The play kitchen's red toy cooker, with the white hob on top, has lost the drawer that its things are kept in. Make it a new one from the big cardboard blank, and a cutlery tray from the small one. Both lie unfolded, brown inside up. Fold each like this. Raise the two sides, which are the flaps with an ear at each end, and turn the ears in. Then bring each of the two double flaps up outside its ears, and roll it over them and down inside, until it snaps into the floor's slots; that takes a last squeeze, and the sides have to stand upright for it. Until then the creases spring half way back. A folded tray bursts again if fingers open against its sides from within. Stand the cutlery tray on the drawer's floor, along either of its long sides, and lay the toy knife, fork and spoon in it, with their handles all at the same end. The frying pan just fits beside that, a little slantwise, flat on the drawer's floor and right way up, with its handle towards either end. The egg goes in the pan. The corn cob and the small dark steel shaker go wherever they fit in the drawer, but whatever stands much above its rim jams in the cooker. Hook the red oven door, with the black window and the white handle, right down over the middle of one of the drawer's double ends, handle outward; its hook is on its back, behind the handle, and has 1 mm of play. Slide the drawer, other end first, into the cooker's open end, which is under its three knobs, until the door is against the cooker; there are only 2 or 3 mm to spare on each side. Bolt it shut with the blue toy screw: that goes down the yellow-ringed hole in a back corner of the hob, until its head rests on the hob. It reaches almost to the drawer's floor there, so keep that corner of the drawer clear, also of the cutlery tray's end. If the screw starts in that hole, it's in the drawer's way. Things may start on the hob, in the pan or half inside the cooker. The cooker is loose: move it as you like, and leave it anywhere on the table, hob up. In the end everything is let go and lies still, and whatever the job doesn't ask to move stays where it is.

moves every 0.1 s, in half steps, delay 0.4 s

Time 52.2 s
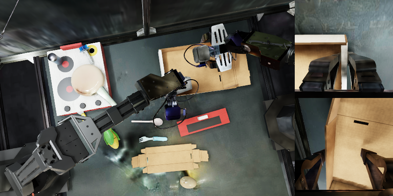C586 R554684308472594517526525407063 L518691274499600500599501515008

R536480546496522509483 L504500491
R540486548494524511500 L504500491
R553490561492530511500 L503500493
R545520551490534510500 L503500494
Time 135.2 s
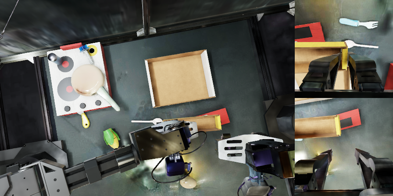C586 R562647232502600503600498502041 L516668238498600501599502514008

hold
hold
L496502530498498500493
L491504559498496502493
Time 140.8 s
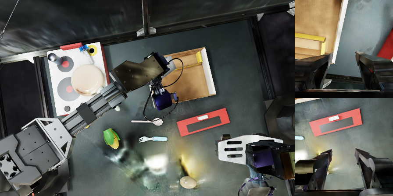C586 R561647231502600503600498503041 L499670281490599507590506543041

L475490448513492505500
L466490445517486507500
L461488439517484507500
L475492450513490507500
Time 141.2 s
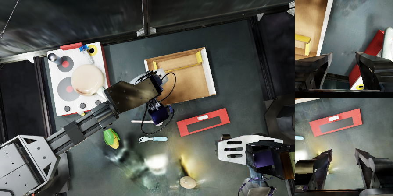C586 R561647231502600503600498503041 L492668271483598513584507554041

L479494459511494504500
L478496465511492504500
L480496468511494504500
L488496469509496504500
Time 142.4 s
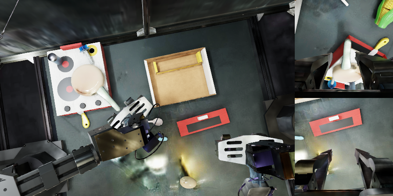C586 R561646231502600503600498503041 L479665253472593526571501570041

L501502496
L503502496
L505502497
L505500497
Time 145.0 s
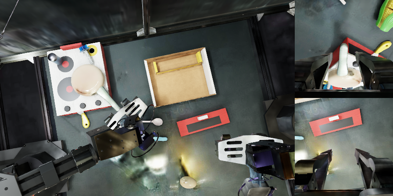C586 R561646231502600503600498503041 L475673253472592528570500571041

L483514503500498502488
L484510501500498502488
L485508501500498502493
L485506501
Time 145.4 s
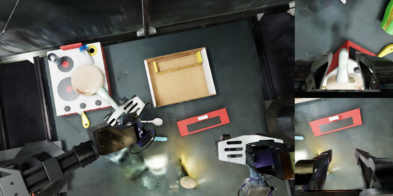C586 R561646231502600503600498503041 L474678255472592528570500571041

L484506501
L484506499
L490504500500498502470
L496500501500500502470
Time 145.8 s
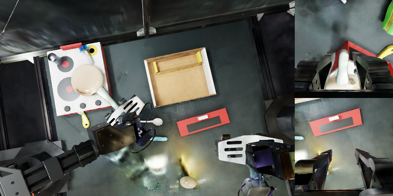C586 R561646231502600503600498503041 L474679255473592528570499571030

L498500500500500500484
L498500500500500500485
L498500500500500500485
L498500500500500500485
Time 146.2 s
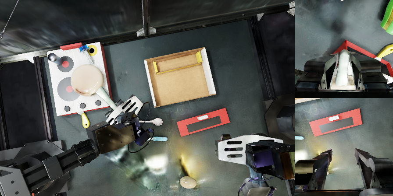C586 R561646231502600503600498503041 L472680255471592528570500572016

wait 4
L498492498
L499486496
L501468496
L505452497
L507460497
L512472500
L514484503
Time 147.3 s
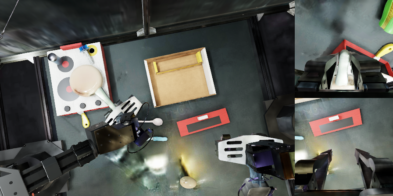C586 R561646231502600503600498503041 L471679255471592527569501572015

L516488503
L516488503
L516488503
L514490503
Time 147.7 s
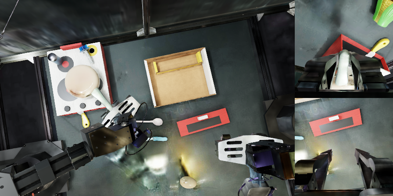C586 R561646231502600503600498503041 L470675254469591527568502573015

L508494502
L504498499
hold
hold
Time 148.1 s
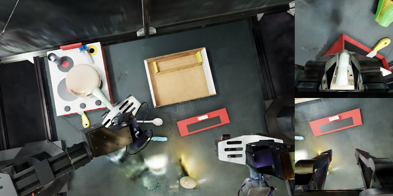C586 R561646231502600503600498503041 L471674254471592527569501573015

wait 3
R493494515491514496514 L511472498507498495490
R488488530483528491514 L520446494516496489490
R483484544478536488508 L523440494526492481490
R483482546476538485500 L521448496533492478490
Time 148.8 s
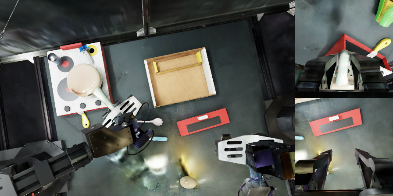C586 R561646231502600503600498503041 L472673254471592528569500572015

R482482541476538485500 L518458499537492477490
R482482541476538485500 L515466497537492477490
R480482541476538485500 L518470499537492477490
R482480541474538487500 L520470500537492477490
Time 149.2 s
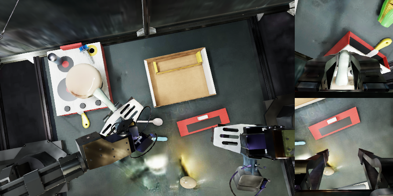C586 R560645236507600493599492488053 L475665253478590537566486574015

R480480541474540487500 L522472500537492477490
R480480541474540487500 L524472501537492479490
R478480541476538485500 L528476503537492479490
R476478538476536487500 L530476502539492479490
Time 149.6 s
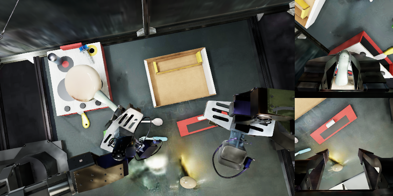C586 R556642243512597477593481469053 L480657253490582556557459571015

R473478535474538487500 L530480504539490479490
R471478535474538487500 L532484504538490481490
R467478534476536487500 L532486504538490481490
R463478532476536487500 L534482504541490479490
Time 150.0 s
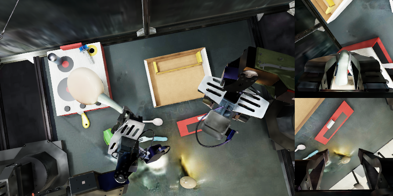C586 R553639251513591460581467451053 L486650253499569572543435563015

R461478525476536489500 L538480503541492479490
R457480524476538489500 L540476504541492477490
R453480520476536489500 L540472504541492475490
R452480515476536489500 L540472504541490475490
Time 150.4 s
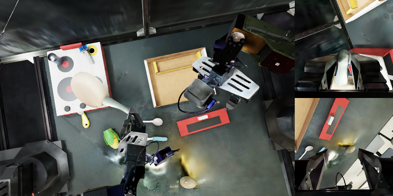C586 R547636257510583445564452440053 L491646253503551586527417549015

R451480511476536489500 L542472502541490475490
R449480511475536491500 L540472502539490475490
R448482506475536491500 L541472500539492475490
R448482504475536491500 L541470500541490475490
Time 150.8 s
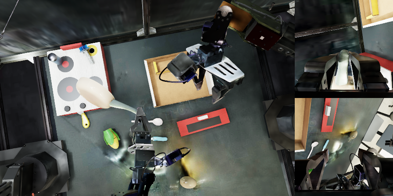C586 R540634261503574432544438435053 L498642253503530595511405529015

R447482502475538491500 L541470498542490473490
R445480502477538493500 L541470500542490473490
R445482500477538492500 L541470498542492473490
R445482500477538492500 L539470499542490473490
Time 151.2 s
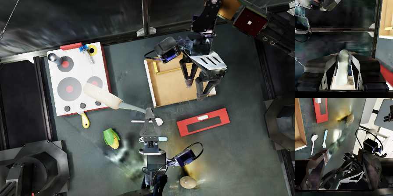C586 R531633262493563423523426437053 L504637253500507600495400507015

R445482500477538492500 L524480501528494481490
R447482500477538492500 L509490504514496490490
R451486501477534492500 L501496506507498497490
R459488500481530494500 L499498506
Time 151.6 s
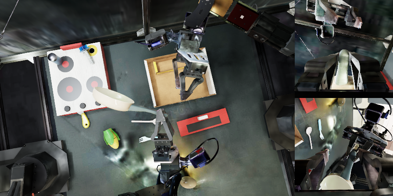C586 R522632262479553418502416445053 L512632253493484599479404483015

R465488499483524495500 L499498506
R480488498490516498500 L499498506
R485490495490512498500 L499500506
R485488495492512498500
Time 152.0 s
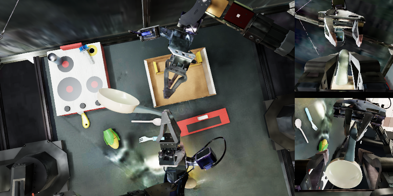C586 R512631262465545418485411458053 L514630252490477597475406476015

R483486493492512498500
R483486493492512498500
R483484493490512498500
R485484493492512498500
